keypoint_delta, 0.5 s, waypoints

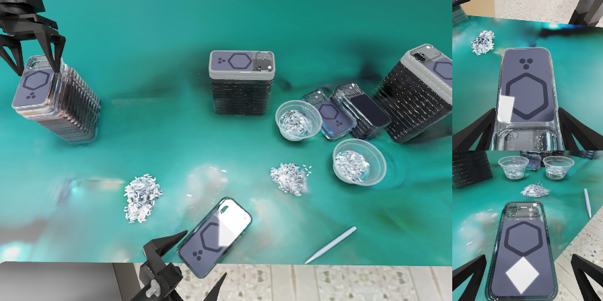R -51 438 3, 62 45 64, 72 0 -69, 98. L -403 335 361, 10 69 -72, -99 0 -14, 70. Camera 512, -1 90 44, 100 1 0

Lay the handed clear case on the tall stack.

R499501502494500504502501499 L500500500505500501495500499
